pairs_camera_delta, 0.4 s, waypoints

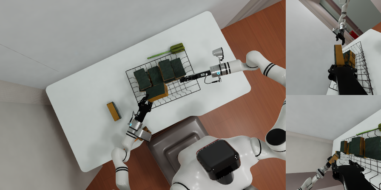R 206 -79 1014, -92 24 32, 28 -18 94, 60. L 34 14 1047, 43 -89 16, 58 41 70, 26. Camera 1225, 0 -8 -100

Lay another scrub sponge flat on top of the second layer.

R: position x=-1 y=+2 z=-3 rotation rx=-7.9 ry=+1.6 rz=+0.0 grip=+2 | L: position x=+24 y=-25 z=+5 rotation rx=+5.8 ry=-3.1 rz=+6.7 grip=-7
